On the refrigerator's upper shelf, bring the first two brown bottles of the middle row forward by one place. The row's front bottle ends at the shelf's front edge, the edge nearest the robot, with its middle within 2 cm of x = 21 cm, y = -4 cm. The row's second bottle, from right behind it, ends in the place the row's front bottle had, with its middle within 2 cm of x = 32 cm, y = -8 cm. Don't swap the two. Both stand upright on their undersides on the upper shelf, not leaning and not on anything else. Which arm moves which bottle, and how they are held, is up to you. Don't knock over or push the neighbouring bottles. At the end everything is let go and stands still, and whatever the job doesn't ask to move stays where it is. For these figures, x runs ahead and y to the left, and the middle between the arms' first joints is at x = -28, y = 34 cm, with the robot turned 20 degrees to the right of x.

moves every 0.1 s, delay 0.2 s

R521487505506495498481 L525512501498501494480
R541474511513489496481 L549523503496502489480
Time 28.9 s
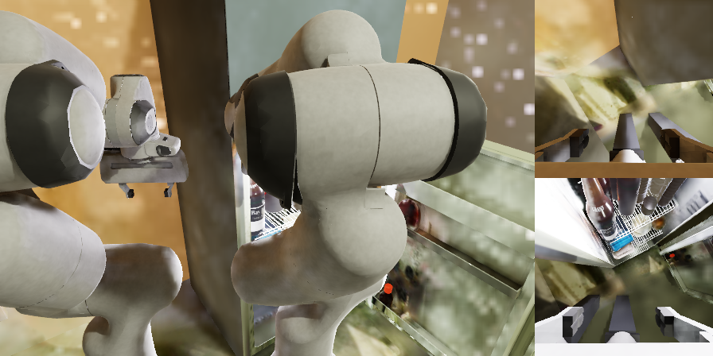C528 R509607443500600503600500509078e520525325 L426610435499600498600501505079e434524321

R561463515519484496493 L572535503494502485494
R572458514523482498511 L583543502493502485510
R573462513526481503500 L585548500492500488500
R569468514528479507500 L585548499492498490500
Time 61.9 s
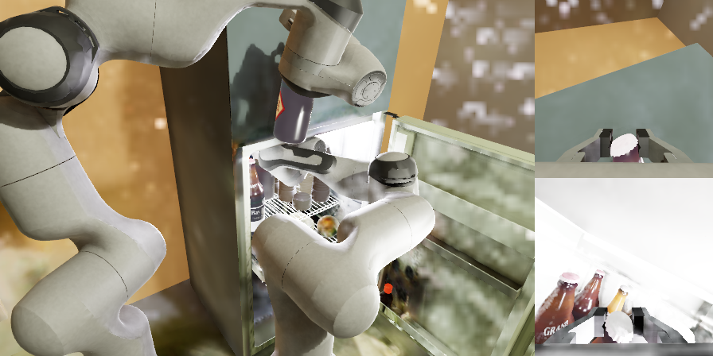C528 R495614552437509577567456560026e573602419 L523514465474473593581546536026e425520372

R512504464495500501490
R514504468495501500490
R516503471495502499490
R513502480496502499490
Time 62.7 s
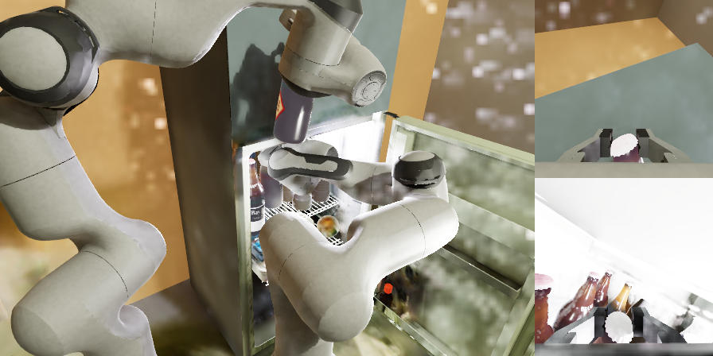C528 R501614538437510577567457561026e582597409 L523514465474473593581546536026e425520372

R506503494497502499490
R505505496497502500490
R505506497497502501490
R506509498497502501490
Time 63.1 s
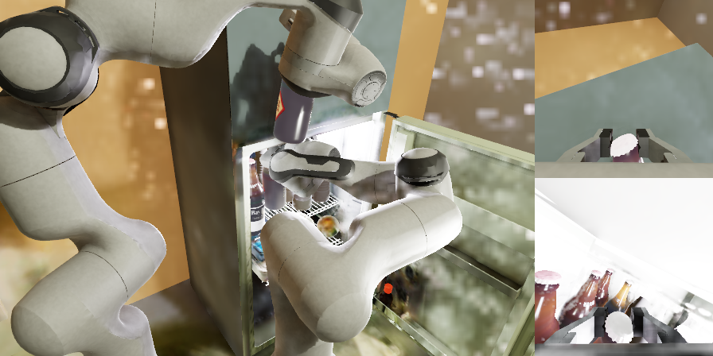C528 R502614536438512577566456560026e583595408 L523514465474473593581546536026e425520372

R506511498497502501490
R506512499497502501490
R505511499498502501490
R505511499498502501490
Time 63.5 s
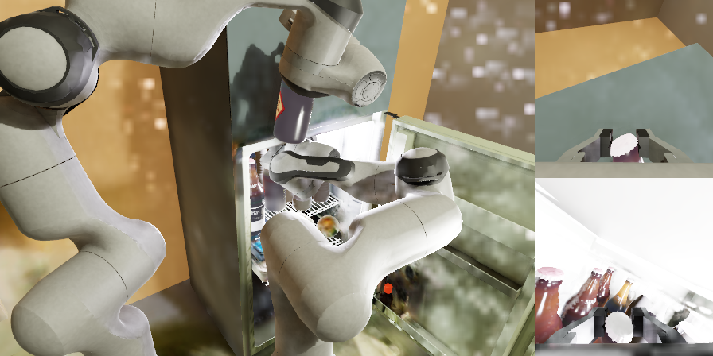C528 R502616536438512577566456560026e583595408 L523514465474473593581546536026e425520372

R505511499498502501490
R505511499498502501490
R505511499498502501490
R504511499
R502511499
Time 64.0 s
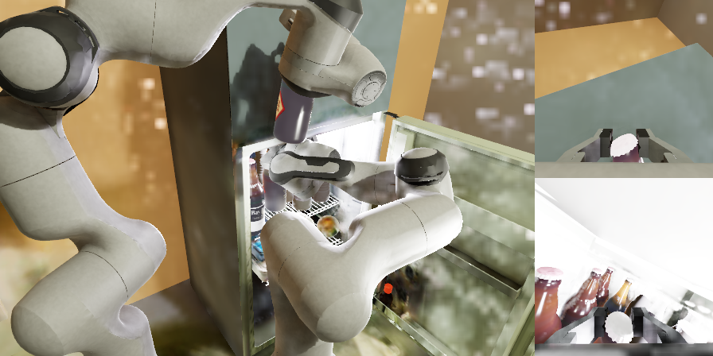C528 R503616536439511578568456559026e583595408 L523514465474473593581546536026e425520372

R500511499
R500511499
R499511499497499499490
R499511499497499499490
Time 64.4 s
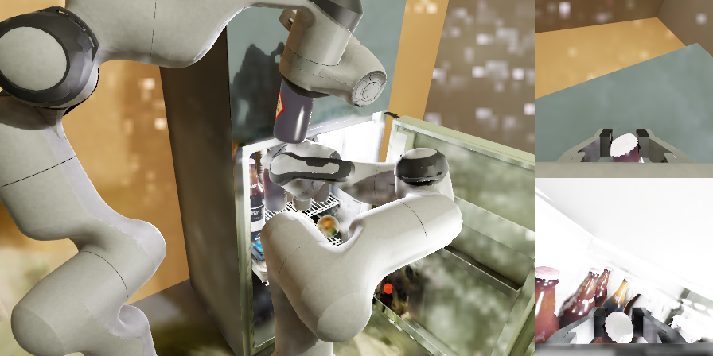C528 R504616536440510579569457558026e583595408 L523514465474473593581546536026e425520372

R499510499497499499490
R499510499497499499490
R499510499498499499490
R498510499
R498510499
R499510499
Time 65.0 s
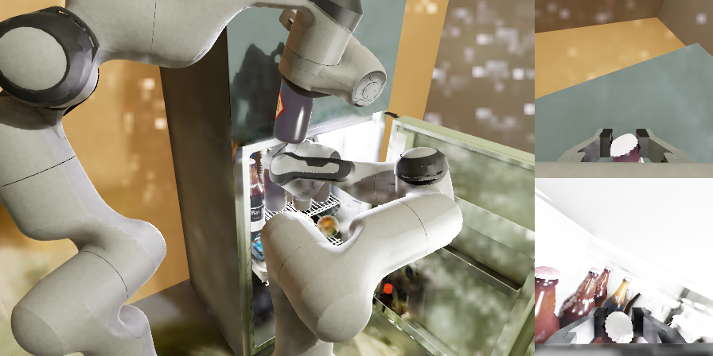C528 R504616536440511579569457559026e583595408 L523514465474473593581546536026e425520372

R499508499498499499534
R499507499498499499534
R507505489501499498533
R515496479506499498512
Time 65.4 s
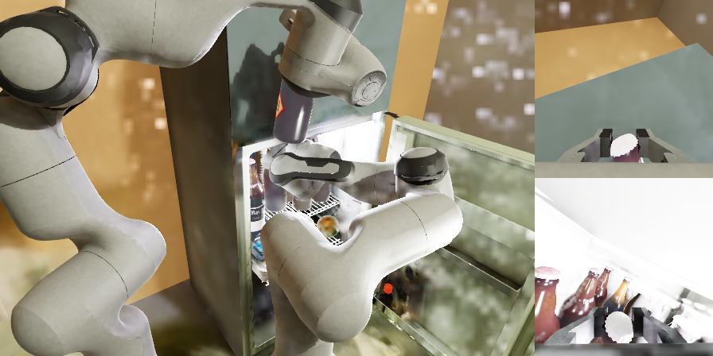C528 R504618536439512578568457559054e584595407 L523514465474473593581546536026e425520372

R528493465505498499500
R540493453504498499500
R551495445501498498500
R556495441500497497500
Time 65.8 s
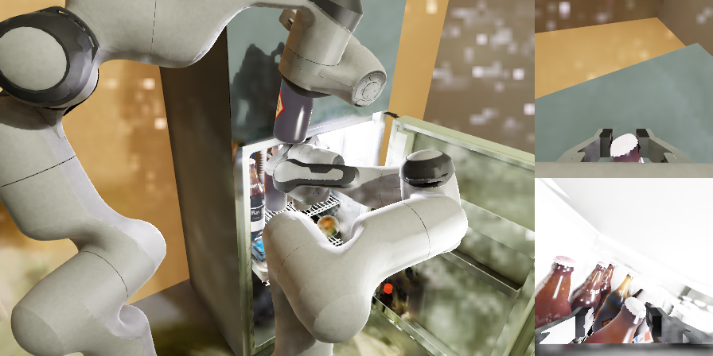C528 R509620529439514578565454560057e587595399 L523514465474473593581546536026e425520372

R558493441498497495500
R558488444498496494500
R559484449498496494500
R560481453498496494500
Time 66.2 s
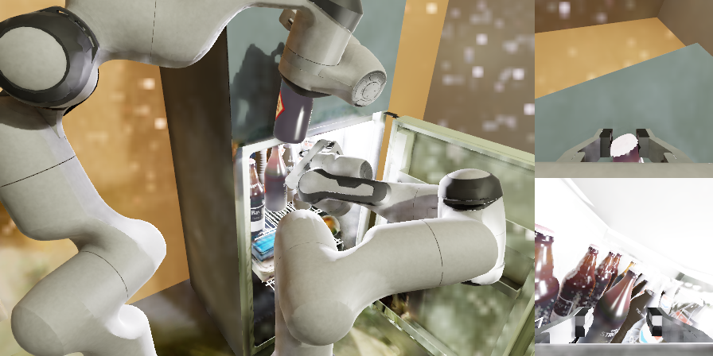C528 R527625512439527575561455566057e596595377 L523514465474473593581546536026e425520372

R561480459498496495500e501509423
R562479463498496496500e497504433
R559478469498496498500
R557478474497496498500
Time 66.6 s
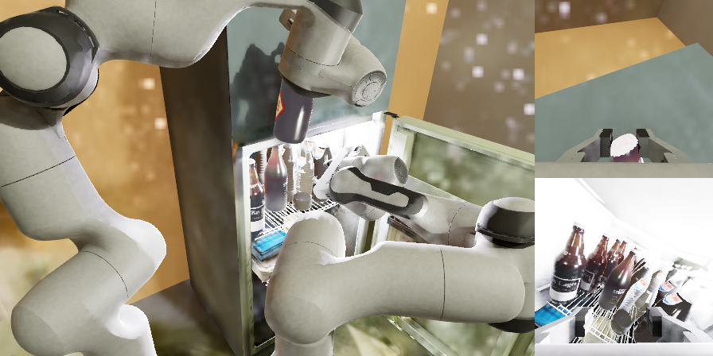C528 R546627498440540570556459572057e598595354 L523514465474473593581546536026e425520372

R552478479498496499500
R550478483499496500500
R535477493503496500500e496494486
R520477499505496501500e498495495
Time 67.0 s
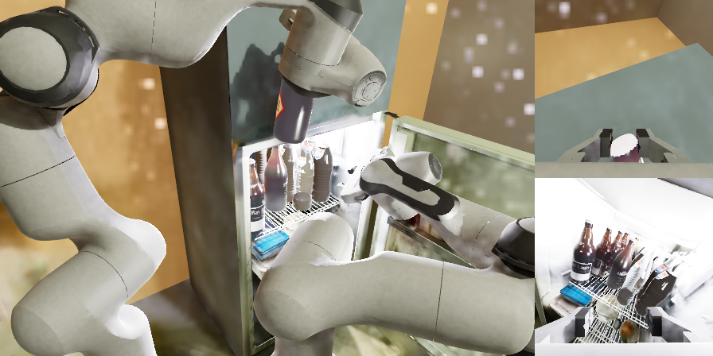C528 R564627488441549564554466577057e596593341 L523514465474473593581546536026e425520372

R508478504507496500500
R502479505506496499500
R502479506507496499500
R502479506507497500500
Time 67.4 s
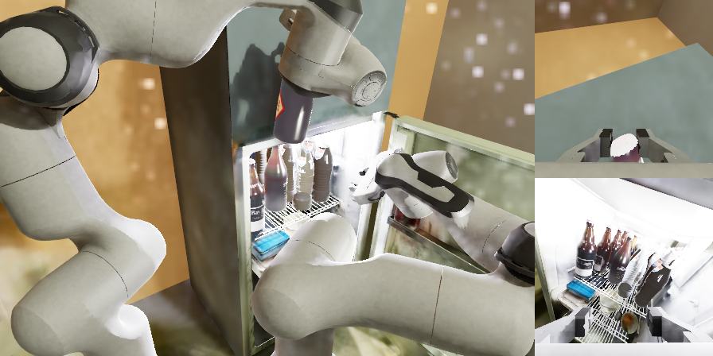C528 R567627487440549563555467577057e595592338 L523514465474473593581546536026e425520372

R502481505506497499500
R502488504504498499500
R502495503
R502500502
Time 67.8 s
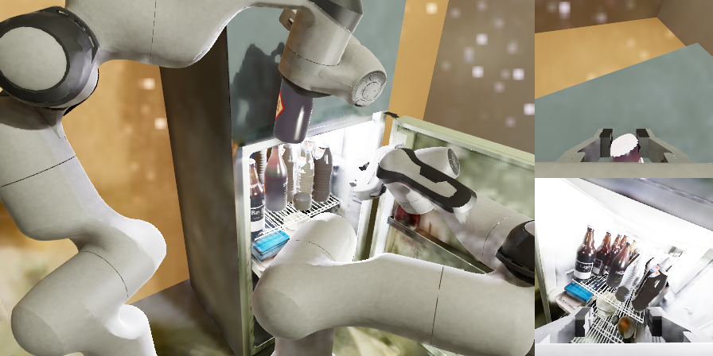C528 R567622488439546564552463577057e595592338 L523514465474473593581546536026e425520372

R501502501
hold
hold
hold
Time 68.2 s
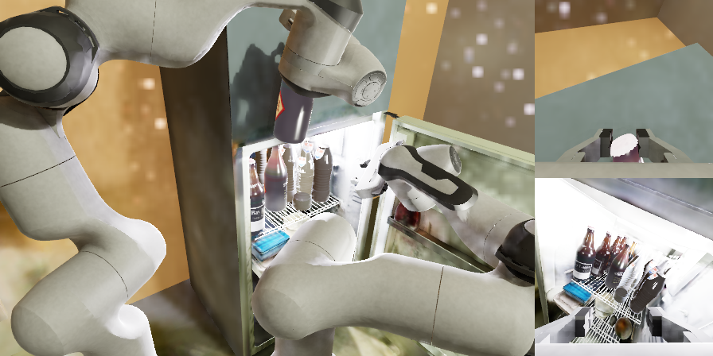C528 R568621488439546564552462577057e595592339 L523514465474473593581546536026e425520372

hold
hold
hold
hold
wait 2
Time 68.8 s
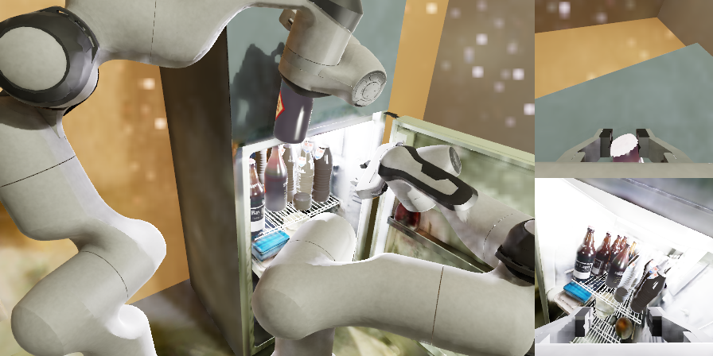C528 R568622488439546564552462577057e595592339 L523514465474473593581546536026e426520372

hold
L502521501500499500490
L504541502500497500490
L505565502500496500490
L506580503502495499490
L507588503504495499490
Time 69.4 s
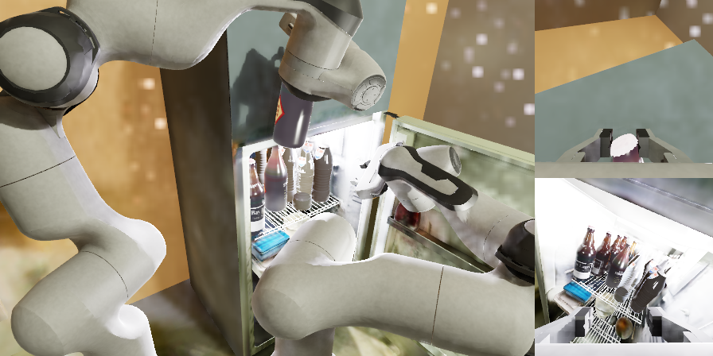C528 R568622488439546564552462577057e595592339 L523521465474476594580548535026e428520372

L506589503505495500490
L505586503506496500490
L504583504506497500490
L504581506506499499490
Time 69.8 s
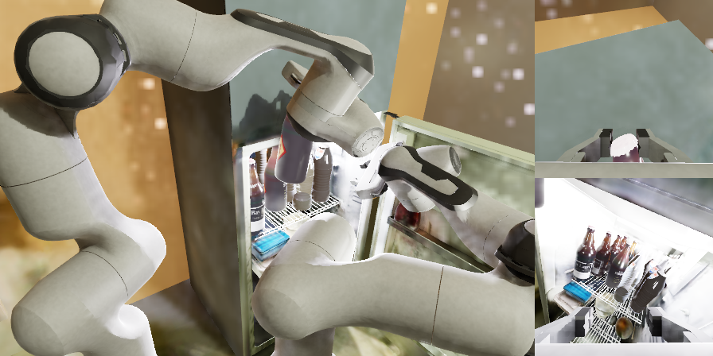C528 R568622488439546564552462577057e595592339 L525549465472478593580549536026e438519368

L502580509505500499490
L502577512506503499490
L500575515506505499490
L497569520506506498490
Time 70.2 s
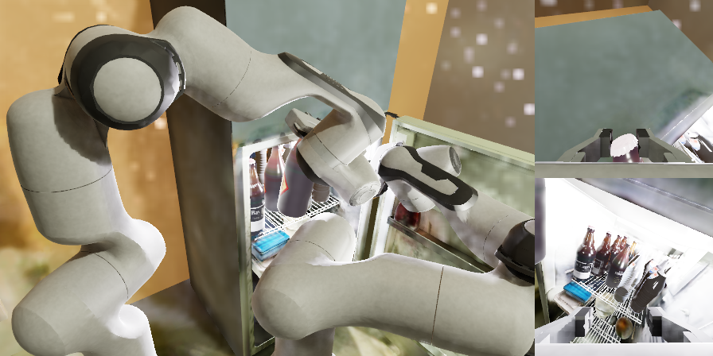C528 R568622488439546564552462577057e595592339 L528574464475478594581549532026e455522362

L494565523506507498490
L488555531506507498490
L484545538506507498490
L479530546506506498490
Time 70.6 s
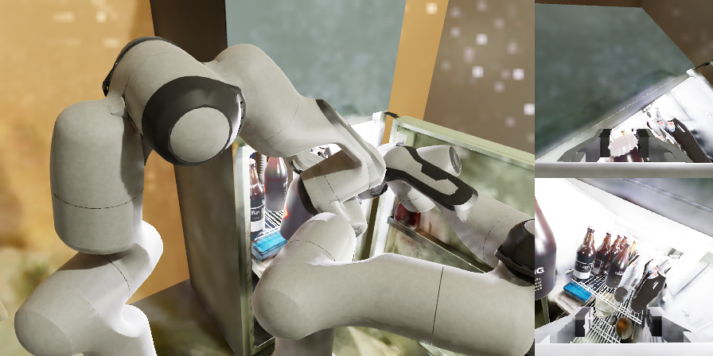C528 R568622488439546564552462577057e595592339 L530598468485478596583550524026e472528358

L476518551506505497490
L476505552506503496490
L476498551506503496490
L481491538506501496490
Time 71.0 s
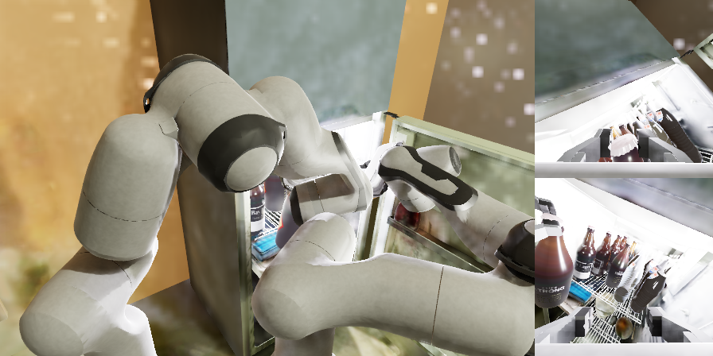C528 R568622488439546564552462577057e595592339 L527611479494478597585550517026e483536360

L484487525506500496490
L486485514505499496490
L488485508505499496490
L487485507504499496490
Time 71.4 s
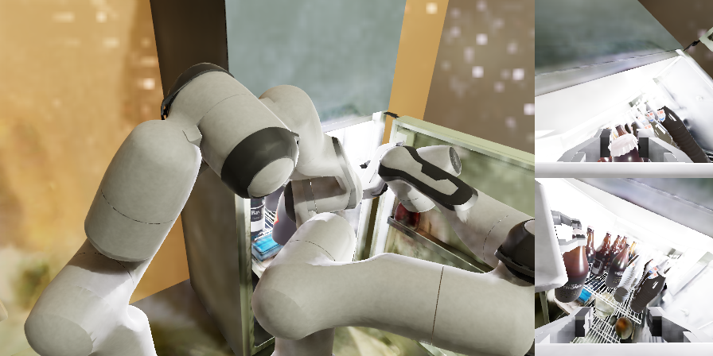C528 R568622488439546564552462577057e595592339 L526613486496477597585550516026e486539364

L485484508505498496490
L484485508505498497490
L487486506504498498490
L492491502503499499490
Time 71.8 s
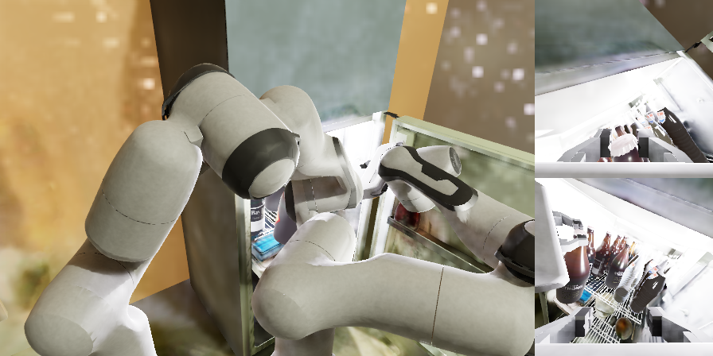C528 R568622488438546564552462577057e595592339 L524611487494476597586548517026e486539364

L498496498
L502500495
L503502494
L501502496
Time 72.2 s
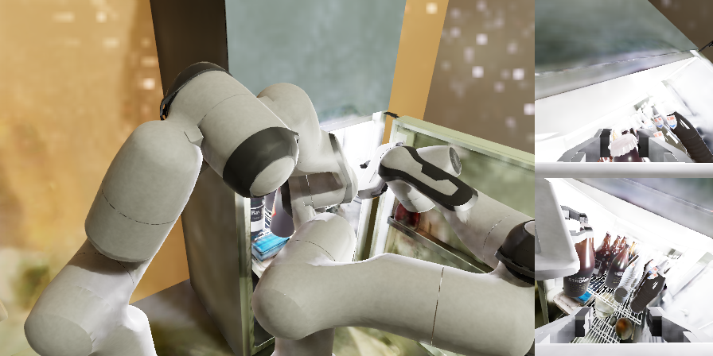C528 R568622488438546564552462577057e595592339 L522608489493473596586546519026e486539364

L498502498
L496501500
L496500502
L497499502
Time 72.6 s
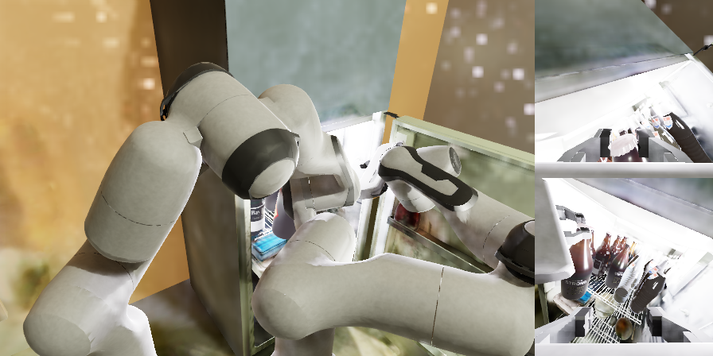C528 R568622488438546564552462577057e595592339 L523609488494473596587547518026e486539363

L498499502
hold
hold
hold
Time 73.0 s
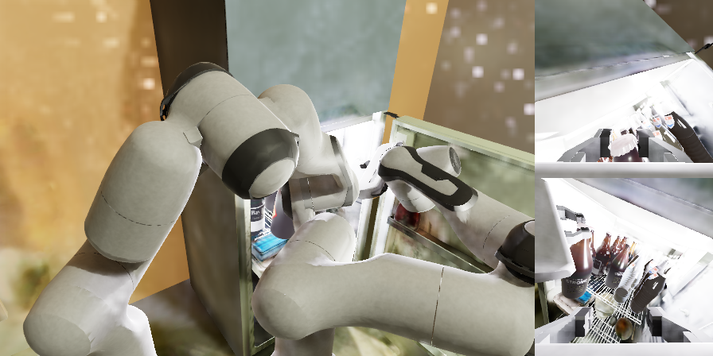C528 R568622488438546564552462577057e595592339 L522609488494473596586547519026e486539363

hold
L500500512499501498490
L500500523499502497490
L497501535499502495490
L496502545499503495490
L490505548499502495490
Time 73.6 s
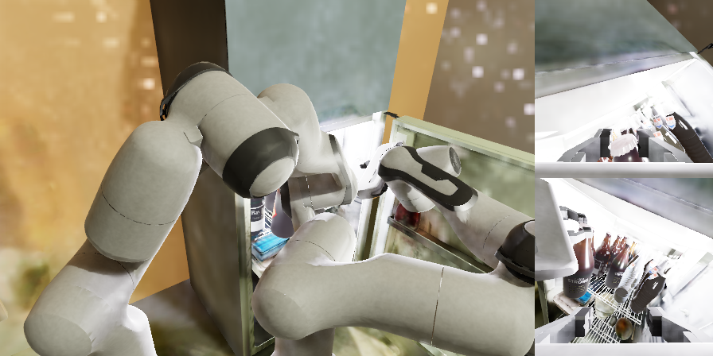C528 R568622488438546564552462577057e595592339 L521608491493474596588544518026e486539365

L488509545500502496490
L492512535500502498490
L494516527500503498490
L498518521499503498490
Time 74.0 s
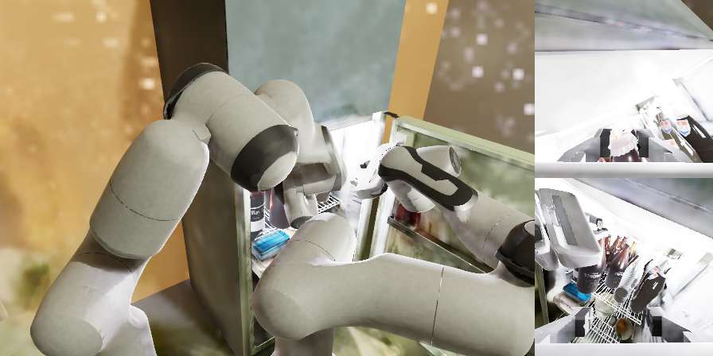C528 R568622488438546564552462577057e595592339 L514607503492474596590539518026e487541371

L499518518499503497490
L500516516498503497490
L502516514499503498490
L503516512
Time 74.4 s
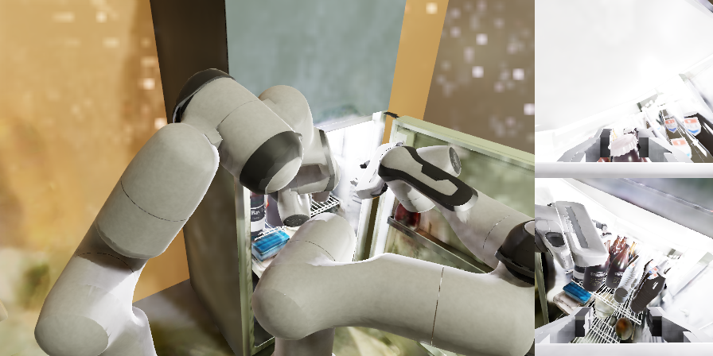C528 R568622488438546564552462577057e595592339 L511610507492474596591538518026e489544374

L505514510
L506515508
L506516507
L505517506
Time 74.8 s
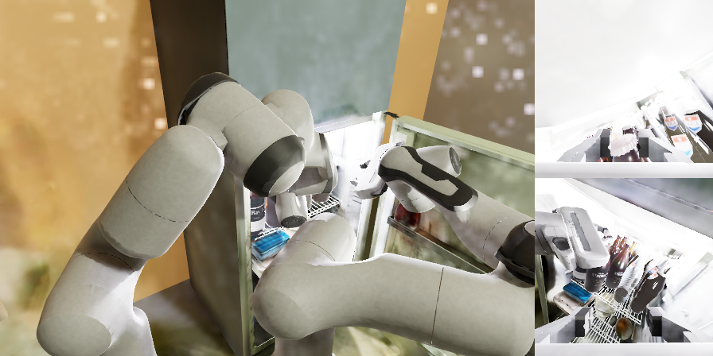C528 R568622488439546564552462577057e595592339 L511612509493474596591537517026e490546375

L504516506
L503513506
L503511506
L502511506
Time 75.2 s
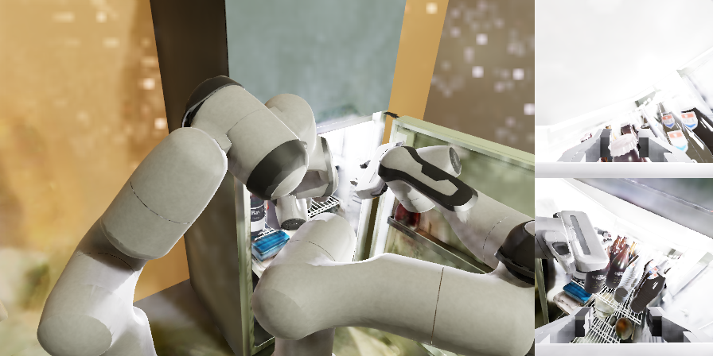C528 R568622488439546564552462577057e595592339 L512614509494474596591537516026e491547376

L502511505
L502511505
L502511503
L502511501
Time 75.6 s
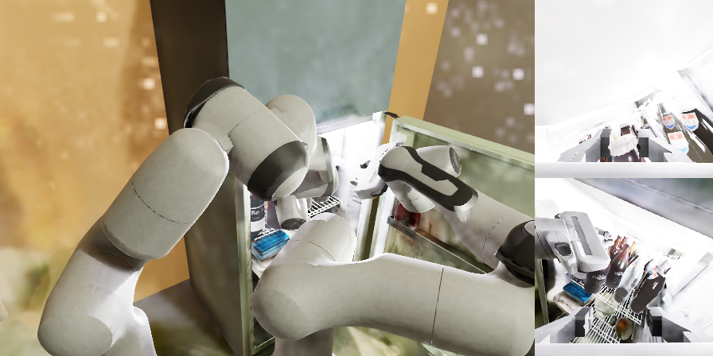C528 R568622488439546564552462577057e595592339 L512614510494473596592537516026e491548376

L501511499
L500512498497500500490
L499512497497500500490
L499512497497500500490
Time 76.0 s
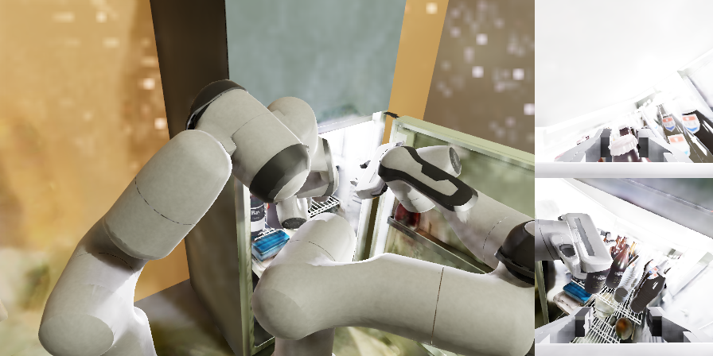C528 R568622488439546564552462577057e595592339 L512614511494472596592536516025e492549377

L499512497497500500490
L499511497497500500490
L499510497497500500534
L499508497497500500534
L500511484495498500533
L500510472496496500512
L503512455494495500500
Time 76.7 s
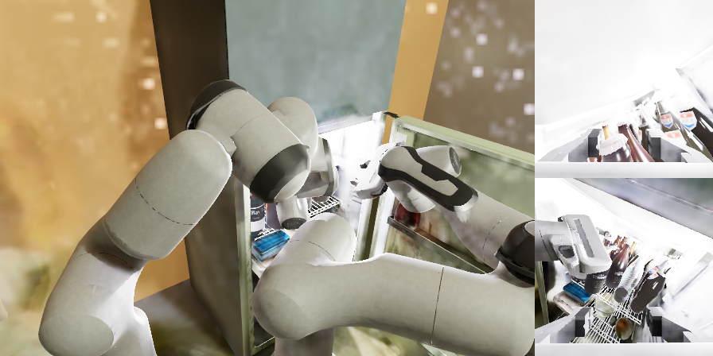C528 R568622488439546564552462577057e595592339 L513616511494475597592537515061e492549376

L506514441492494500500
L511515432490495500500
L511512430489495499500
L507507435490495499500
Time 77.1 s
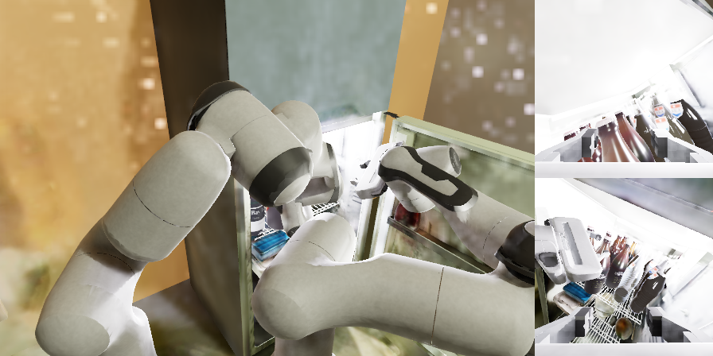C528 R568622488439546564552462577057e595592339 L516623500491482598592536515058e492547372

L504504441490495500500
L497498459493496501500
L491494473496496501500
L487491485498496501500
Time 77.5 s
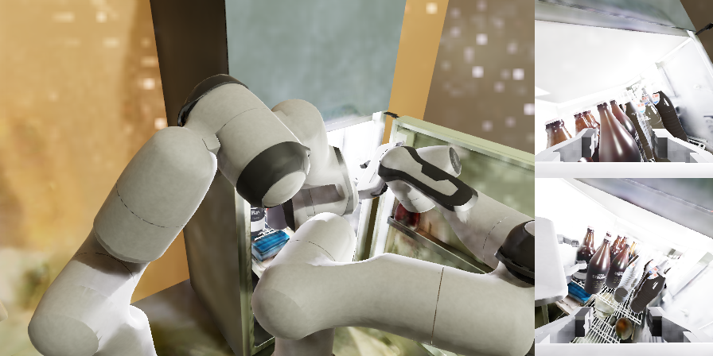C528 R568622488439546564552462577057e595592339 L522628485490492599593536512058e490543366

L486491490499496502500
L487491491500496502500
L488491492500496502500
L491492492500497501500
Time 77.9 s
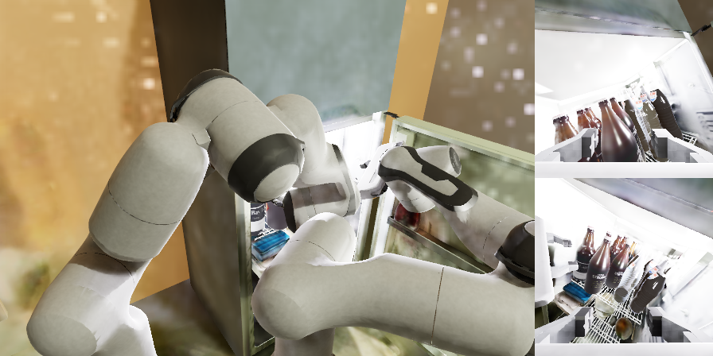C528 R568622488439546564552462577057e595592339 L522628483489493599592536512058e488541365

L495494493
L498496494
L500498497
hold
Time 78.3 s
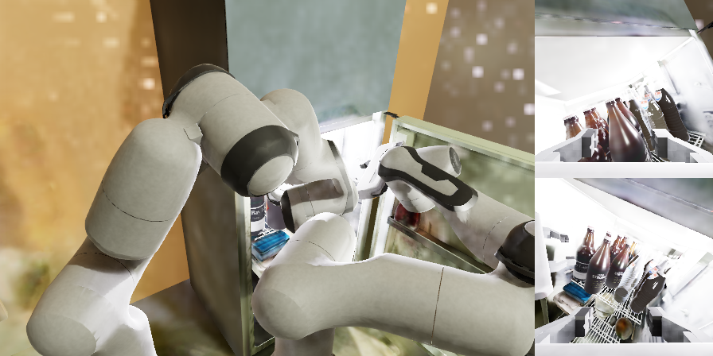C528 R568622488439546564552462577057e595592339 L519626481487493599592537515058e486539365

L501502501
L501502502
L501502502
L501502502
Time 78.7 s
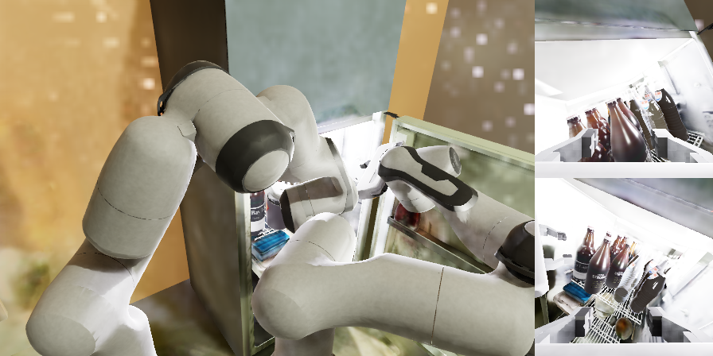C528 R568622488439546564552462577057e595592339 L519625480487494599592537515058e485538364

L501502502
L501502502
L501502502
L501502502
L502502502
L502501502
L502500502
L502499502
L502499501
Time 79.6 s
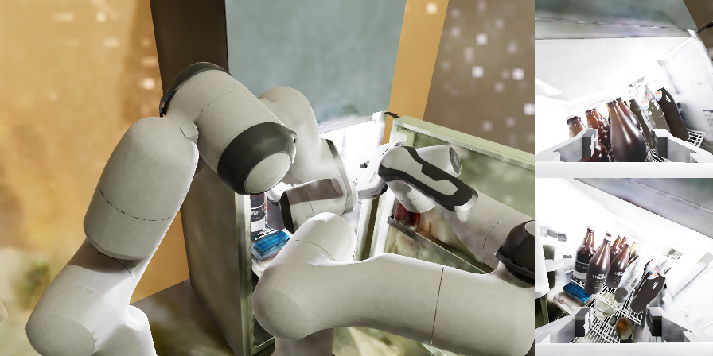C528 R568622488439546564552462577057e595592339 L519626481487493599591538515058e486538364

hold
hold
hold
hold
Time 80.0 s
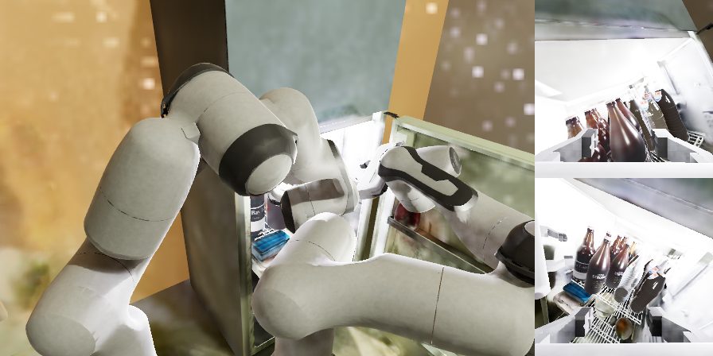C528 R568622488439546564552462577057e595592339 L519626481487493599592537515058e486539364

hold
hold
hold
hold
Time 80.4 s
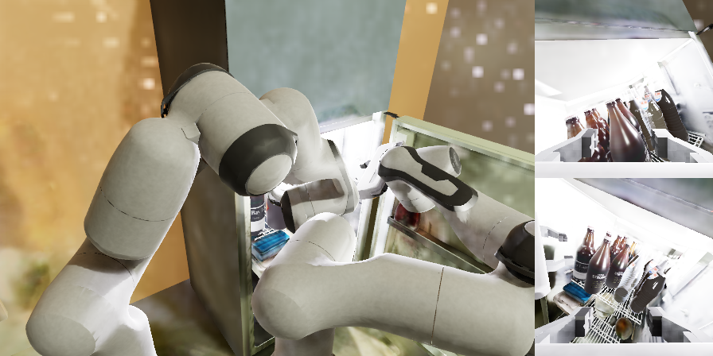C528 R568622488439546564552462577057e595592339 L519626481487493599592537515058e486539364

hold
hold
hold
hold
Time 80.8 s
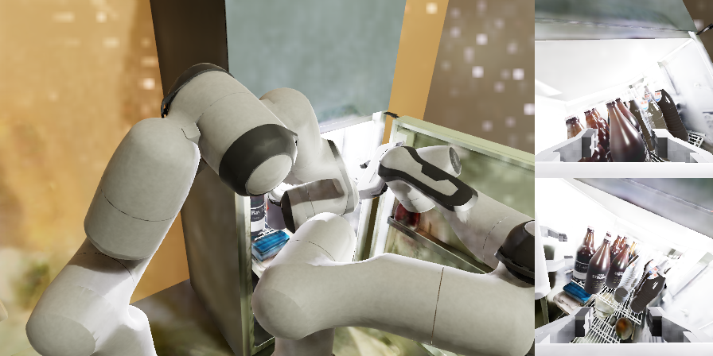C528 R568622488439546564552462577057e595592339 L519626481487493599592537515058e486539364

hold
hold
hold
hold
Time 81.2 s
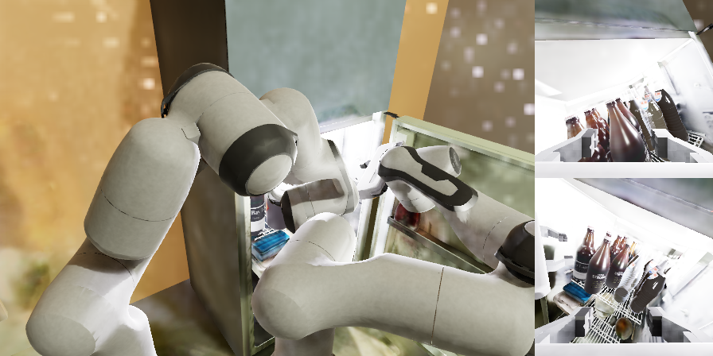C528 R568622488439546564552462577057e595592339 L519626481487493599592537515058e486539364

done
